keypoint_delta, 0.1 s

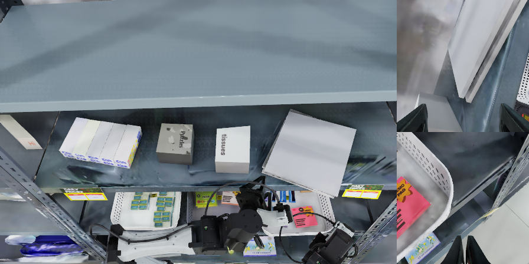R 359 1147 382, 39 72 58, 77 10 -64, 6. L 118 826 424, 51 16 85, 29 90 -34, 60. Camera 1240, -6 79 60, 100 8 0

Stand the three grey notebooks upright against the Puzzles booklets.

R500500500507499497500498502 L536498487492486512501488496
